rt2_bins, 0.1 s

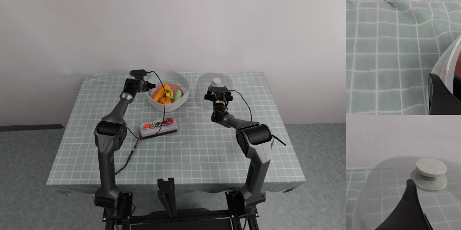R 530 -223 141, 98 -13 -15, -13 -99 0, 67. L 577 168 119, 64 -10 -76, -8 -99 7, 10. Camera -107 10 884, 54 1 -84, -2 -100 -2

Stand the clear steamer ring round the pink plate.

0 135 127 127 128 128 126 81 128 128 122 128 128 128 255
